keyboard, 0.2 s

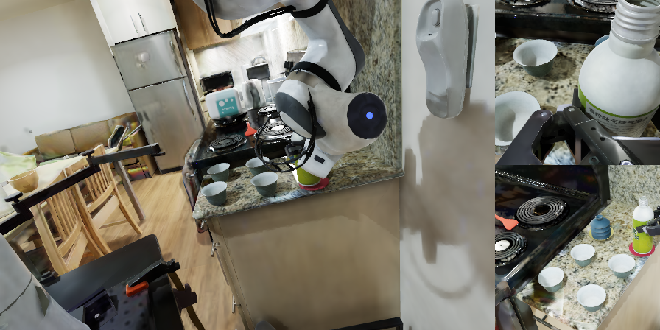R 98 275 687, -16 43 89, 99 1 17, 64. Camera 393, -9 38 92, 97 23 0

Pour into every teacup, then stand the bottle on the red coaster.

> a1 x40
